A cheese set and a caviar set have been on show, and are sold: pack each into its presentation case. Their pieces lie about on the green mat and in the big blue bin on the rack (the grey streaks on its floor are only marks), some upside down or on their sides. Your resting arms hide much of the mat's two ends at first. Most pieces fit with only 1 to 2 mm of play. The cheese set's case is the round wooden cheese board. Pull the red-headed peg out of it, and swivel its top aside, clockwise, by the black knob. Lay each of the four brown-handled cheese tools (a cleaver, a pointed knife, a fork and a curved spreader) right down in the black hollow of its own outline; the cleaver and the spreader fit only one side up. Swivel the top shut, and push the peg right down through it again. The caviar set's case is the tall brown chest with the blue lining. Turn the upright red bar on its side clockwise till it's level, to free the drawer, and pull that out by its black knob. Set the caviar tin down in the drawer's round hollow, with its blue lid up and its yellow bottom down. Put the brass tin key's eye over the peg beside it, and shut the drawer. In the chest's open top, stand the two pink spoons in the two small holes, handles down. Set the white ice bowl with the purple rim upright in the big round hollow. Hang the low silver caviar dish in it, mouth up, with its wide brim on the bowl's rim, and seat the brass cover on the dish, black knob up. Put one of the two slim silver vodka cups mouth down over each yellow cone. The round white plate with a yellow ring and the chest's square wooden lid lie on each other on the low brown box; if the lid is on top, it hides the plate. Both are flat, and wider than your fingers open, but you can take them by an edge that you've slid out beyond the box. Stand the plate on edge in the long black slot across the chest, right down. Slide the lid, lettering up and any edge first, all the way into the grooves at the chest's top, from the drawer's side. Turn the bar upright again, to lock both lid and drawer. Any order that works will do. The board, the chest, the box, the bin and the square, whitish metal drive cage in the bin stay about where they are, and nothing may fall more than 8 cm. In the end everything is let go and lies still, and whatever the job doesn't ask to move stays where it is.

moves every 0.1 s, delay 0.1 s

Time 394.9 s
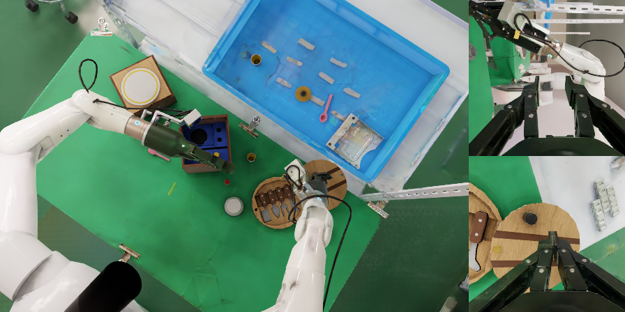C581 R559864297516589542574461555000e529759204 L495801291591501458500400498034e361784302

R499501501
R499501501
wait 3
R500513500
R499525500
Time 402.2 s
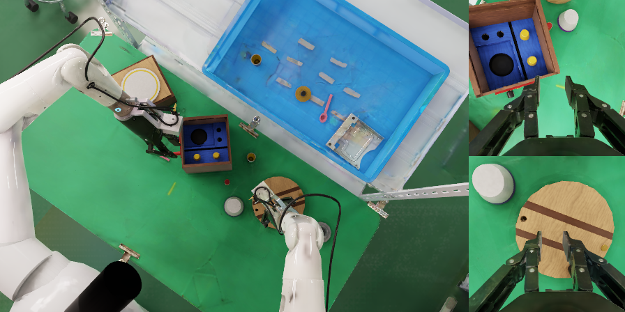C581 R523867273489597521578495562029e531756201 L452831306537588471479478405034e369741311

R465502519501497504506 L487509505507509506500
R465502518502497504500 L487508504507510505500
R465502518502498504500 L486509505507510506500e510485498
R466503517501498504500 L486509505507510506500e512483498
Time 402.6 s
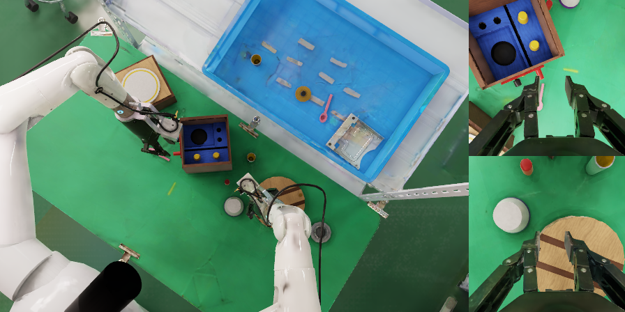C581 R510868279484596522577498564034e528758206 L446835308526594476468485407034e373739311

R467502517501497504500 L490507504506508505500
R478501511501498503500 L494504502503505503500
R482501509 L495504503503505503500
R483502509501499502500 L493504503503505503500
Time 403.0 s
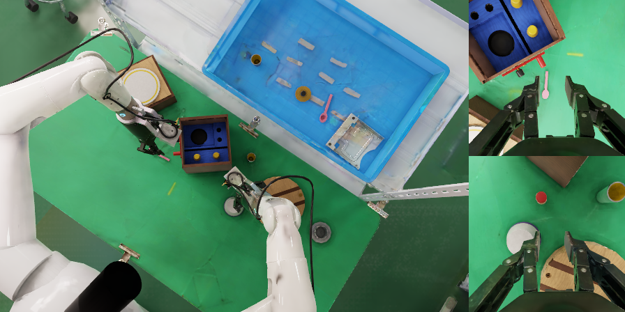C581 R500868284480595523575500566034e526759210 L443838309518596480459489409034e376734311

R482502509e496508505 L494504502503505503500e507490498
R485501507 L494503502502504503500e506489497
R488501505501499501500 L498502501502503502500
R489501504 L498502501501502501500
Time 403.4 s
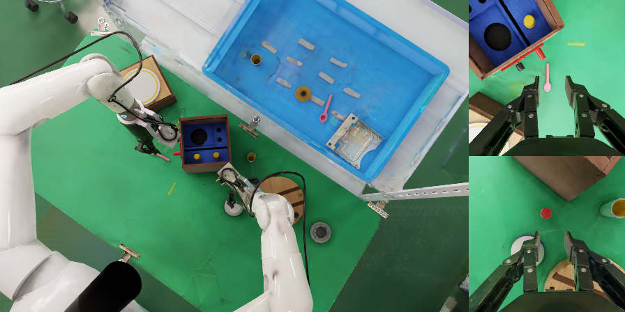C581 R495868287478595524575501567034e524761212 L440839310513598482454490412034e379732310

R491501504 L498502501501503501500
R491501505500500501500 L497502502501503501500
R491501505500499502500 L496503501501502502500e504492498
R492501504 L496503501501501502500e504490497
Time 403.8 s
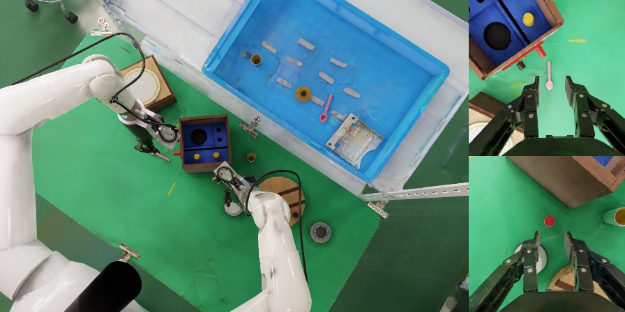C581 R492868288477594524574501567034e524762213 L439840311511598483451491413034e380731310

R494501502
R495501500
R497501500
R497500500
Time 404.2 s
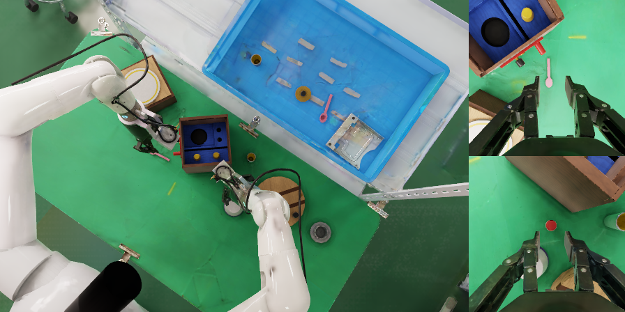C581 R491869289476594524574502567034e523762214 L438840311510598484451491413034e381729309

R498500501
hold
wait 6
R497512503
R494523506
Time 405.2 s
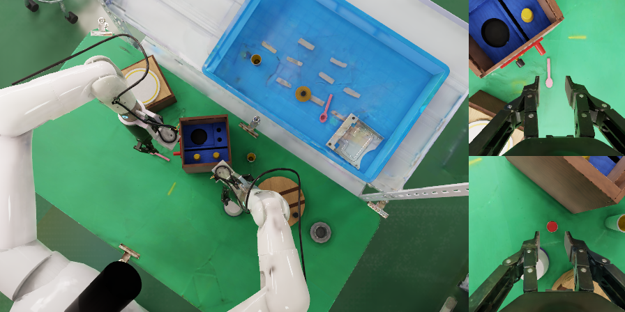C581 R490869289476594524574502567034e523763215 L438840311510598484451491413034e381729309

R493526505
R494522505
R496513503
R498506500501500500473
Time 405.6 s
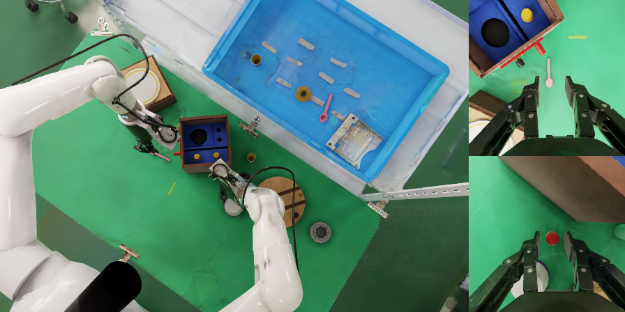C581 R488878292475594524574502567034e520767217 L438840311510598484451491413034e381729309

R501501500501500499473
R503501499500501499482
R504501499500500499491
R503501499500500499491
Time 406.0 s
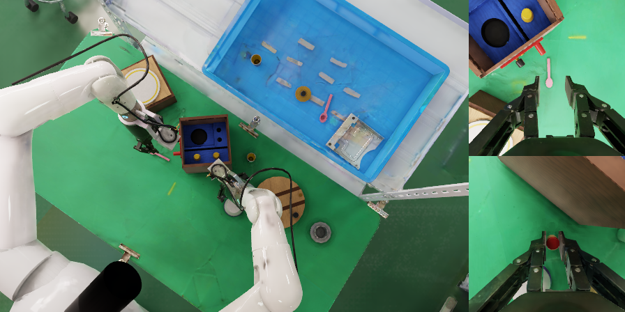C581 R487878292475594525574501567017e520768216 L438840311510598484451491413034e381729309

R503501499500500500491
R503485499
R502469499
R499473503
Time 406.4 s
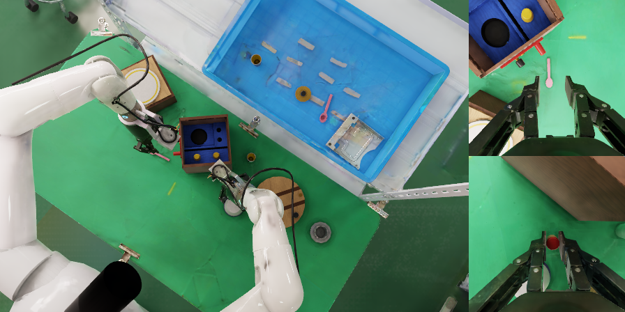C581 R488875291476594524574502568017e520767216 L438840311510598484451491413034e381729309

R500489502
hold
hold
R498499500
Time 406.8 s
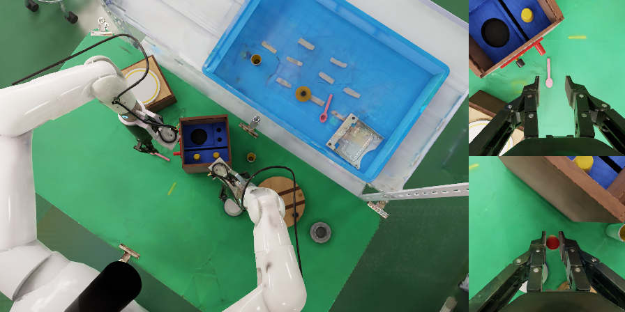C581 R488871292476594525574501568017e522763215 L438840311510598484451491413034e381729309

R498499500
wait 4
R510493491499501500490
R520487482
R524486481
R524488480500502500490
R526488478500503500490
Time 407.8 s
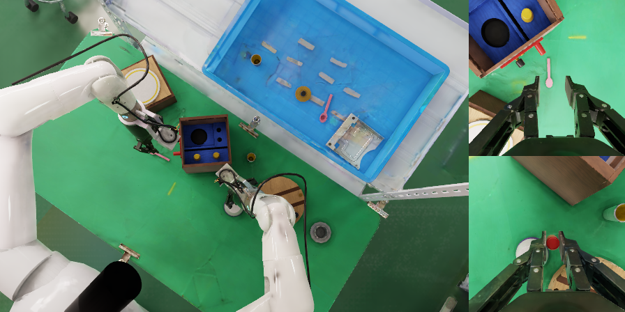C581 R494866285476594524574502567017e526761210 L438840311510598484451491413034e381729309

R525490479
R525494479500503500490
R523497480
R521499481500503500490
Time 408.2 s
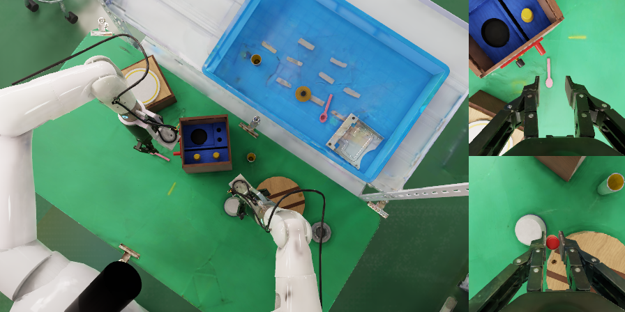C581 R504863277476594525576502565017e530759201 L438840311510598484451491413034e381729309

R516500485
R509501492
R505506494
R504509495500501500490
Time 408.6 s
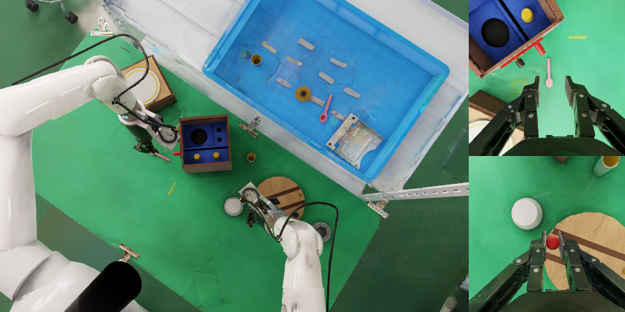C581 R509863273477594526578502563017e532758195 L438840311510598484451491413034e381729309

R505510495
R504508496
R504508496
R505508496
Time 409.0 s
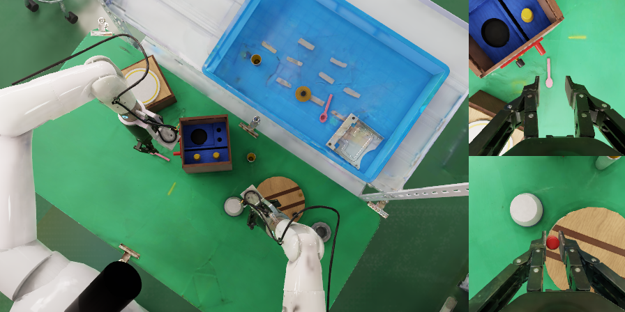C581 R511865271477594526578502562016e532760193 L438840311510598484451491413034e381729309

R505508496500501499490
R504507497
R502504498
R501502499
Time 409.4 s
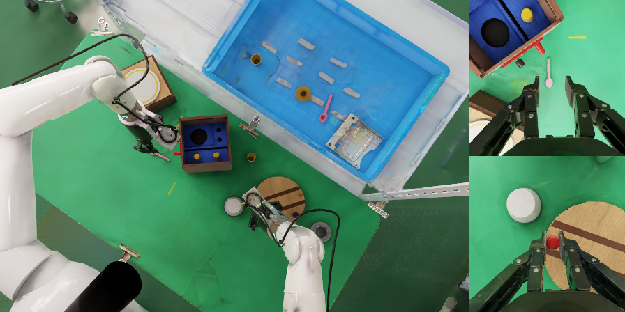C581 R512867270478594526579501561016e533761192 L438840311510598484451491413034e381729309

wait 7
R500502500
R499504501
R499504500
R499503501
R499503501
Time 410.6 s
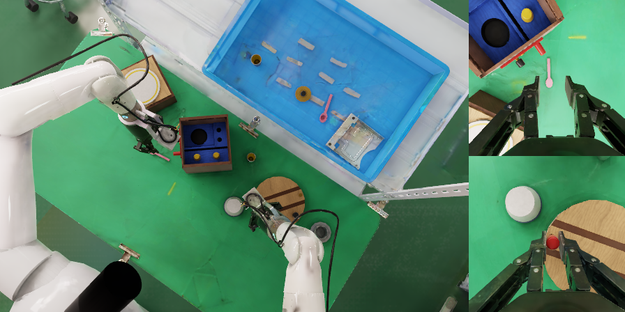C581 R512869270478594526579501562016e532762192 L438840311510598484451491413034e381729309

R499503501
R499503500
R500502500
R500504500
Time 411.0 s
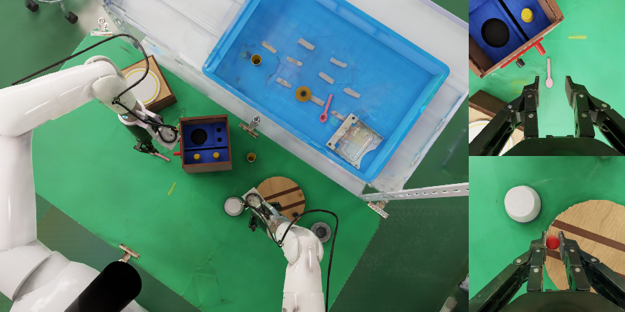C581 R512870270478594526579501562016e532762192 L438840311510598484451491413034e381729309

R500507501
R499506500
R499506500
R499506500
